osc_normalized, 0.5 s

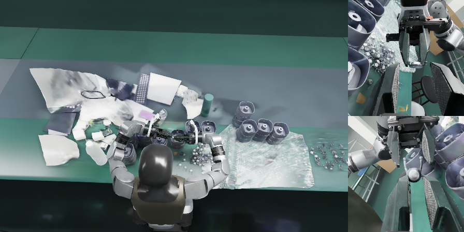R 268 -57 190, -4 100 -4, 70 0 -71, 14. L 279 -28 203, -13 -97 -22, -74 -6 67, 32. Camera -197 -50 1141, 53 0 -85, 3 -100 2

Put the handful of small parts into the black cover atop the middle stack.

[0.000, 0.000, -0.001, 0.000, 0.000, 0.000, 1.00, 0.000, 0.003, 0.000, -0.002, 0.004, -0.005, 0.80]
